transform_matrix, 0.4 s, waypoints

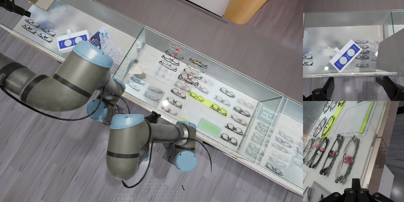R 173 -46 46, 64 -41 -65, -77 -34 -54, 1. L 232 710 656, 34 0 -94, 0 -100 0, 88. Camera 82 -25 1207, 14 8 -99, 49 -87 0
right matrix: -0.004 -0.768 0.640 0.173 -0.848 -0.337 -0.409 -0.046 0.530 -0.544 -0.650 0.046; gripper: 0.001
left matrix: 0.941 0.004 0.340 0.232 0.004 -1.000 0.001 0.710 0.340 0.001 -0.941 0.656; gripper: 0.088

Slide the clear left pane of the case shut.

right matrix: -0.003 -0.765 0.644 0.174 -0.848 -0.339 -0.407 0.021 0.529 -0.548 -0.648 0.046
left matrix: 0.941 0.003 0.339 0.232 0.003 -1.000 0.000 0.710 0.339 0.002 -0.941 0.656
